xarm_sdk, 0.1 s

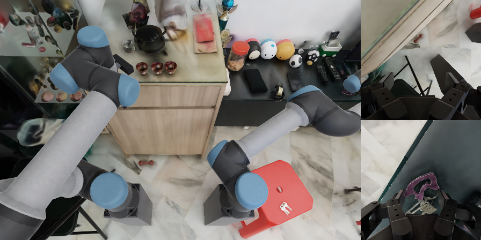R 619 -1017 163, 20 -28 -94, 82 58 1, 56. L 324 253 442, -3 1 -100, -67 -74 1, 85. Camera -152 18 1104, 51 -2 -86, 0 -100 2
right.set_servo_cartesian([619.3, -1016.6, 162.8, 179.7, 20.1, 125.2])
right.set_gripper_position(562)
left.set_servo_cartesian([324.3, 253.2, 441.8, 179.3, 1.3, -42.0])
left.set_gripper_position(849)

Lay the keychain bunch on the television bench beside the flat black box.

right.set_servo_cartesian([618.3, -1016.6, 157.0, 179.6, 19.9, 125.2])
right.set_gripper_position(162)
